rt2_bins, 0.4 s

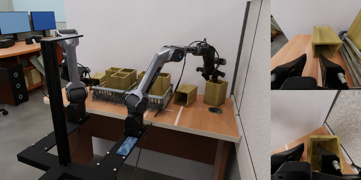R 471 -450 126, 43 -22 -88, -45 -89 1, 38. L 312 317 60, 87 10 -48, 11 -99 0, 38. Camera -770 -462 515, 87 35 -36, 37 -93 0

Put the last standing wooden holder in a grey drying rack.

0 128 128 127 127 128 127 195 128 128 128 128 128 128 158
